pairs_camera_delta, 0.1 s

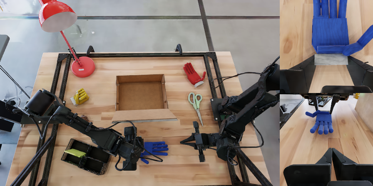R 204 236 751, -88 22 42, -4 -92 39, 0. L -11 273 769, 49 36 79, 0 91 -42, 49. Camera 834, 1 -40 -92

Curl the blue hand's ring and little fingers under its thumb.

R: position x=+0 y=+0 z=+0 rotation rx=+0.1 ry=+0.0 rz=+0.0 | L: position x=-1 y=+2 z=+6 rotation rx=+0.1 ry=+0.0 rz=+0.1 grip=-43
